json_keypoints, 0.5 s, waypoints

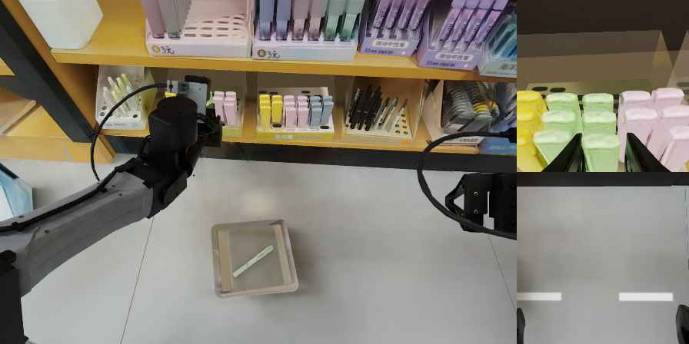R 275 -317 309, 49 2 -87, 2 -100 -1, 98. L 510 123 212, 95 -5 -30, -5 -100 0, 28. Camera 74 -18 678, 53 4 -85, 7 -100 0
{"right": {"points": [216.9, -318.7, 413.9, 273.8, -257.7, 309.3, 276.6, -375.9, 308.7]}, "left": {"points": [396.1, 129.0, 247.6, 509.3, 99.3, 211.9, 511.7, 146.9, 211.9]}}

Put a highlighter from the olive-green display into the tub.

{"left": {"points": [396.3, 129.0, 243.3, 509.0, 99.9, 205.4, 511.2, 148.2, 205.7]}}
